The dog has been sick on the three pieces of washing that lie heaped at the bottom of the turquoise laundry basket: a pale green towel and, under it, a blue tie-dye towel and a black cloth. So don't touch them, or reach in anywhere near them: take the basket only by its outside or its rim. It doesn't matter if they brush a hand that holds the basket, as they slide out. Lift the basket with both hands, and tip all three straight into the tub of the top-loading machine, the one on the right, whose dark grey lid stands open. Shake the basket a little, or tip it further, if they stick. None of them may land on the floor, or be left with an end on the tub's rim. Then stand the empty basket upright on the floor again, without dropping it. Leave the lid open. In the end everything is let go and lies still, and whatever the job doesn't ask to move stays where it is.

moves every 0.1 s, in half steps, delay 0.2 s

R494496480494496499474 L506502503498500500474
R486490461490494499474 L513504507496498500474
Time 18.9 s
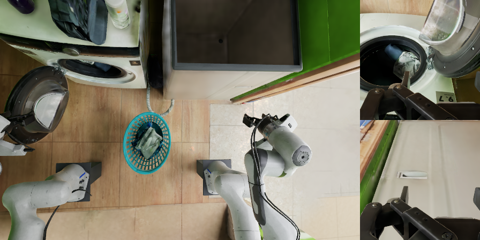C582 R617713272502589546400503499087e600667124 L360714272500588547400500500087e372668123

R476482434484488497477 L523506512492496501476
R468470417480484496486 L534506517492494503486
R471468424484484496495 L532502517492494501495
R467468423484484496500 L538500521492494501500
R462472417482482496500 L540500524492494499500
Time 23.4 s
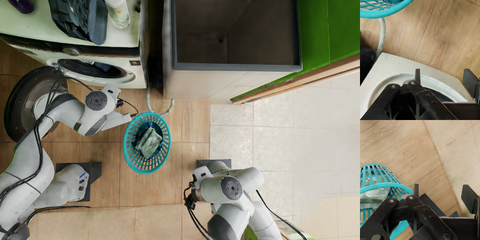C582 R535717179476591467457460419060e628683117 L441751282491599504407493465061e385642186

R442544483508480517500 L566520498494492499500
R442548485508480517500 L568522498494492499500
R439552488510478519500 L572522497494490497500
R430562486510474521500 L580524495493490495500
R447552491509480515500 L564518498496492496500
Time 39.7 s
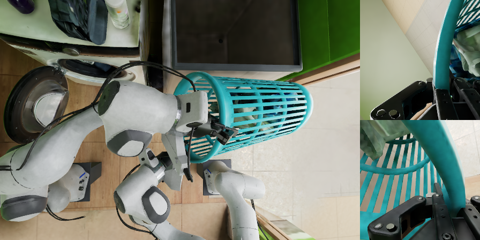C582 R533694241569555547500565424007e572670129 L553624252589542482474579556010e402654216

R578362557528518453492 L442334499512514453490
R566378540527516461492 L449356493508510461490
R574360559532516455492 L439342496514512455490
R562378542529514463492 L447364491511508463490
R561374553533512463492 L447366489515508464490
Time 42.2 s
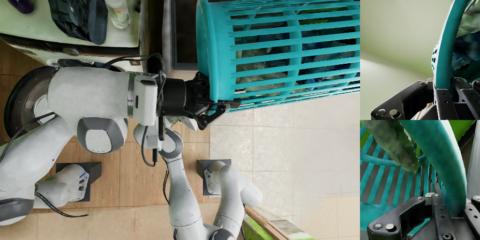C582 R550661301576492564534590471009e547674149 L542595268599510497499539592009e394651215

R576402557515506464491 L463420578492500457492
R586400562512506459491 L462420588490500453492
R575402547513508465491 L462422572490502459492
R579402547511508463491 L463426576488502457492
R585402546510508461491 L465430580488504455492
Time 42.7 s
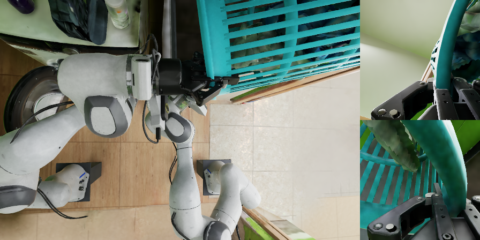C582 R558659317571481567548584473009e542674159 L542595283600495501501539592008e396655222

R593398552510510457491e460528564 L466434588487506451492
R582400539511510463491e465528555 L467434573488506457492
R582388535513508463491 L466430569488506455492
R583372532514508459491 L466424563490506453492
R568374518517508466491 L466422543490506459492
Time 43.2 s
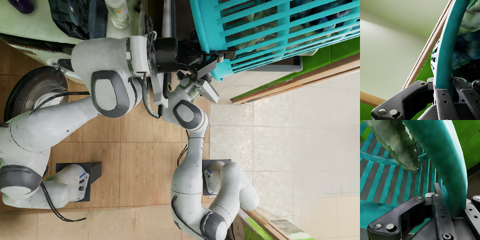C582 R567658329567473569561573469009e539675168 L541595297598479502507542590008e399662231

R570366520517506462491 L464418550490506457492
R555374511517506470491 L463422538491506465492
R558364519512506461491 L453426553488506455492
R563354526509504451491 L440432568483506445492
R552364517510504457491 L441436556485506451492
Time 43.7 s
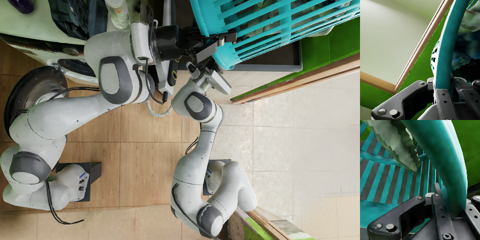C582 R576653336562466570571563468009e536676175 L541594306594466503513543589008e405669236

R535378507513504467491 L448442541488506461492
R531380507511506465491 L442452546486508457492
R535372513508506455491 L435460556483508449492
R531374507510506459491 L438458546486508453492
R525362510512506455491 L430462551487510449492
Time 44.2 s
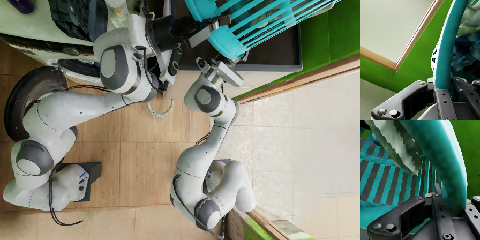C582 R582647342556460573580549466009e535678182 L538593314587451505520545587009e408675239

R521350512513508449491 L424466549491512445491
R514356503516506456491 L435462532496510452491
R509344505520504454491 L430464527499510448491
R501336508521502450491 L428468523503508445491
R496350502522502458491 L437466512504508455491
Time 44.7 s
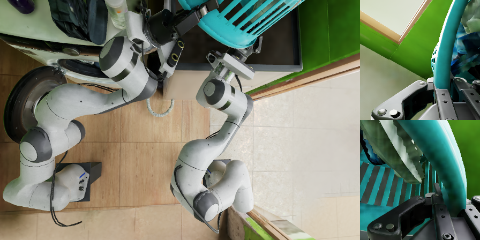C582 R588638347547452574588528462009e535678191 L531595325573432508533545583009e408683245

R484344501524498460491 L434464506506504455491
R474344502525496462491 L436460500506502457491
R472358497523494466492 L443458493507500463491
R467360493523494470492 L449454487507500467491
R467370491520494474492 L453452486505500471491
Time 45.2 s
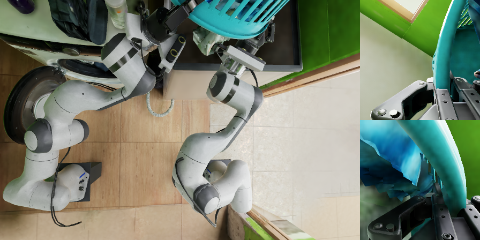C582 R590625350537441572592511462008e536678198 L524594328558419506542536583009e408689249

R465382491518492476492 L455456490504500474491
R469406493514494483492 L465466493500502478491
R479436494513494487492 L478484500498502482491
R487458495511494489492 L486496503499502486491
R491468495511494491492 L492504503499502488491
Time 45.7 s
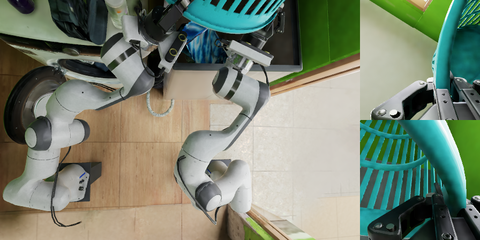C582 R588612351529435570593504464008e537677201 L519590326550413503544528585009e408691250

R493472495511494491492 L494506503499502488491
R493474495511496491492 L496506502499502490491
R495474492511496491492 L496506500499504490491
R495472490511496493492 L496504500499504490491
R493470491511494493492 L496500498499504490491
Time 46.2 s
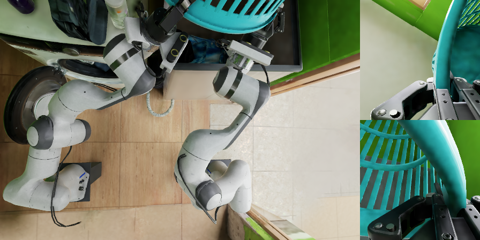C582 R588614352529434570593502464008e538677202 L520592327549413504544528585009e408692250

R491464489511494493492 L494496497499504490491
R489460487513494491492 L491492495499504490491
R487458487513494491492 L489488495501504490491
R485456487513494493492 L487488495501504490491
R485456487511494493492 L488486497499504490491
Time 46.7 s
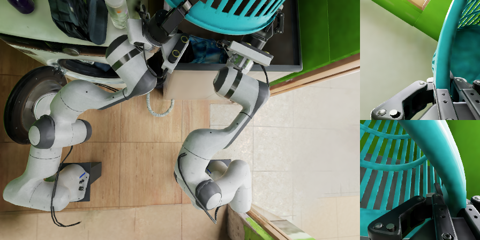C582 R590616352529435570593502464007e537677202 L521595328549413504544528585009e409693251

R485462489509496493492 L488488499499504492491
R485470491507496493492 L490490503497502494491
R487478495506498495492 L494492505497502494491
R488486499 L497496508
R488494501 L497498508
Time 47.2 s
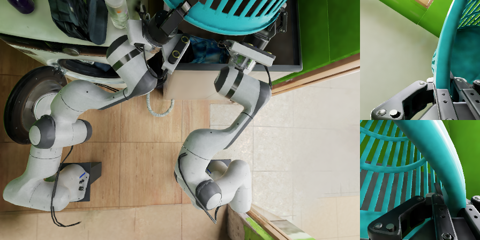C582 R589612351526431568594502465008e538677202 L520593326546411502546525585009e409694251

R490500501 L499498508
R490502501 L501498506
R490502501 L502500504
R490502501 L502498504
R490502501 L502498504
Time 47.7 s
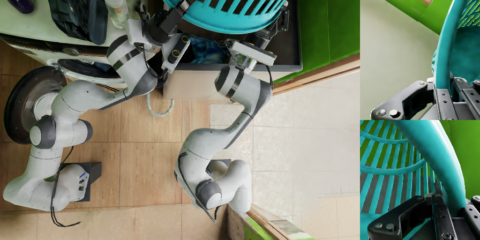C582 R589610350525430567594501466008e537677202 L519593327544410502547525585009e409694250

R492502501 L502498504
R492504501 L504498502
R492504501 L504498502
R492504501 L504498502
R490504501 L504498502
R490504501 L504498502
R490504501
R494510478503502506492 L508494483501502508491
R496518456507504513492 L513490465505504516491
R497532430512506521492 L519488440510506523491
R499546408515508527492 L525488419515510531491
R498548412512510523492 L523492422515510529491
R497556406512510521492 L526500413517510531491
R499560402512510521492 L528504409517508531491
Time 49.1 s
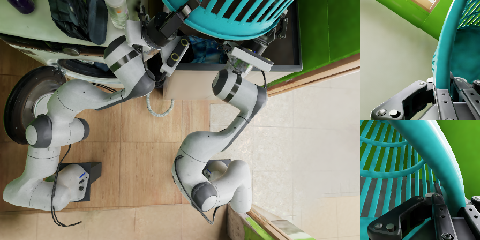C582 R590612344532428562593511465008e535681199 L521591321549413499547525585009e406693252

R499564398512510523492 L531508405519508530491
R500568394512510523492 L533512399519508532491
R498570392512510523492 L534514394519508532491
R498574392512510523492 L534518392519508532491
R496562414508508517492 L526516417515506527491
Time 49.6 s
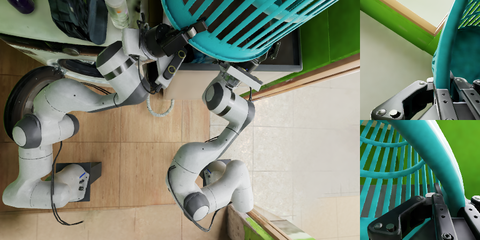C582 R591619329545428554589528463008e530687188 L524591307560421489548524584009e398689254

R494564416506508518492 L527520419515504527491
R494568416506508520492 L528522417517504527491
R494574410508508521492 L530526409517504529491
R493566426503506516492 L525524427514502525491
R489572429504506518492 L525528425515502527491
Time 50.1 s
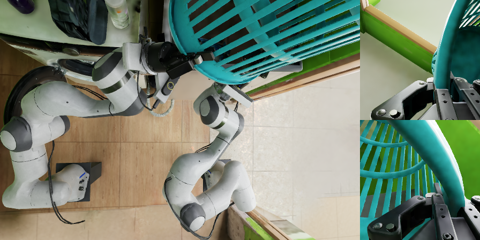C582 R592626316554430547584541463008e527692176 L528593293568430481548524584009e392685253

R487576427504506520492 L527530425517502529491
R487584421506506524492 L529534419517502531491
R486572437502506518492 L524530435514502525491
R484576437500504518492 L524530435513500527491
R482580435500504520492 L524532433513500529491
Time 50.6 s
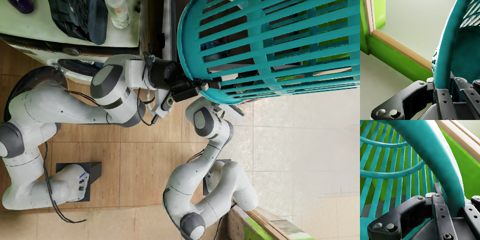C582 R592635303564434539577554465008e528696164 L533595278576441473548523585009e387679251

R479588430500504524492e530512415 L527538427515500531491
R481576444498504518492e529508427 L521532444513500527491
R477580446498504520492 L523534446513500527490
R475586446496502522491 L523538448511498529490
R473594442496502526491 L527544443513498533491
